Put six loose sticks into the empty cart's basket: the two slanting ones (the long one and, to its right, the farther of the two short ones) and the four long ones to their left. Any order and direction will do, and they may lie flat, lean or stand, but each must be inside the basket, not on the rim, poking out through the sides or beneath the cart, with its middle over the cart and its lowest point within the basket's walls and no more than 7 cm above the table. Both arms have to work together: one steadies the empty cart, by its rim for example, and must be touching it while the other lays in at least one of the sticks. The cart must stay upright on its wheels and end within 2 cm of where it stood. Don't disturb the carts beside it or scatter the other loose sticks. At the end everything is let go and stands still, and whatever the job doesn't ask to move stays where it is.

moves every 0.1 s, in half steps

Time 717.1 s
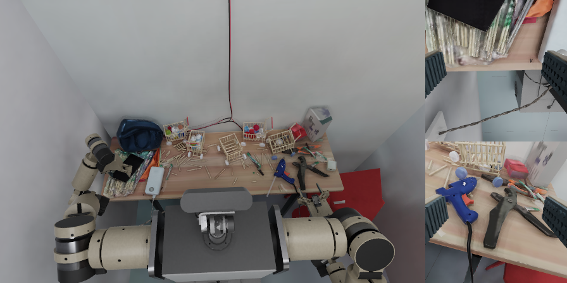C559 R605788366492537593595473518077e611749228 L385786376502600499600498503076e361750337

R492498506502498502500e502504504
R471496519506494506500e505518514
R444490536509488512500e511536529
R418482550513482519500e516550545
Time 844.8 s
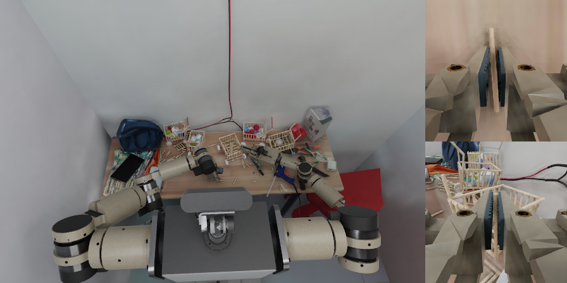C559 R530786416416524548548493587003e632769323 L501816384524597499497500400004e429735347

L500500500500500500495
hold
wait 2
L498496500499500484507
L498494500499500468500
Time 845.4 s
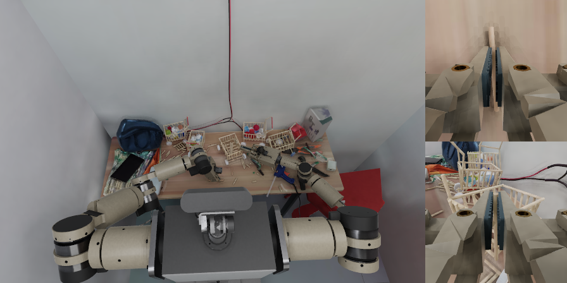C559 R530786416416524548548493587003e632769323 L501815384532595499496500400003e423740347

L492500500500498464500
L492500500498500464500e433584467
L492500500498500464500e450578456
L496502498498498464500
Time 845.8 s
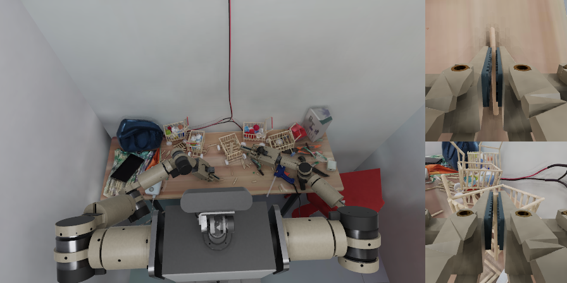C559 R530786416416524548548493587003e632769323 L500815384558582498496500400003e408756342

L494502498498500466500
L492502500498500466500
L494494500499498480500
L496488500
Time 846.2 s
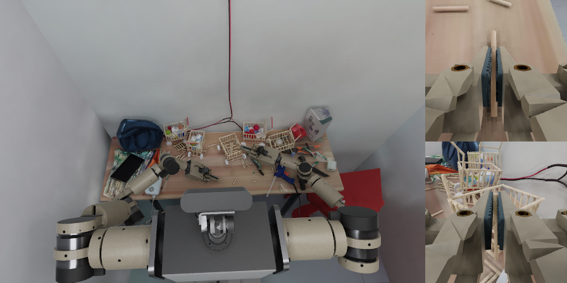C559 R530786416416524548548493587003e632769323 L499814384572570498497500400003e400762337

L500472494
L501460488
L500476494
L500494500
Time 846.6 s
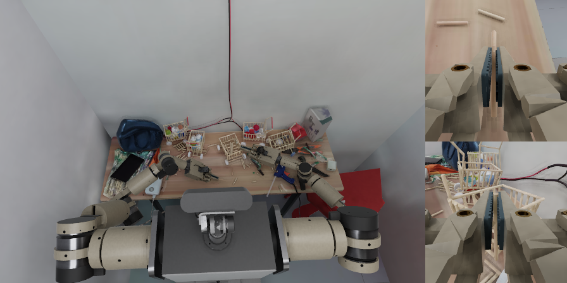C559 R530786416416524548548493587003e632769323 L499808382572570498497500400003e399762337

hold
hold
L504486510496494498500
L507470520494490496500
L511464525494488496500
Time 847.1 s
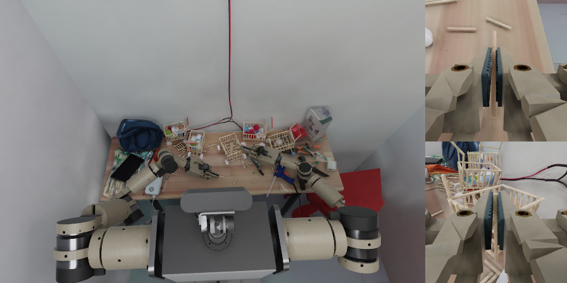C559 R530786416416524548548493587003e632769323 L500804385573568499502497400003e400761338

L511464525492486494500
L511464523492486492500
L511464523492486494500
L511464523492486494500
